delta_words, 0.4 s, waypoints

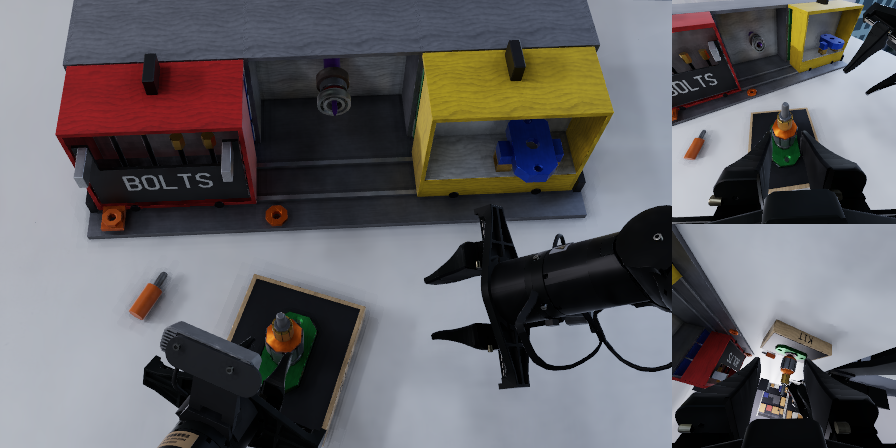R 104 644 262, -68 73 11, 8 23 -97, 47. L -63 643 213, 34 52 79, 92 0 -40, 30. Camera 755, 0 88 48, 100 0 0

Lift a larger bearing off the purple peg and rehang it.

R right 2 down 2 away 2 tipaway 1 cw 1 open 1 L right 10 up 50 away 20 tipaway 4 ccw 2 tipright 3 close 1
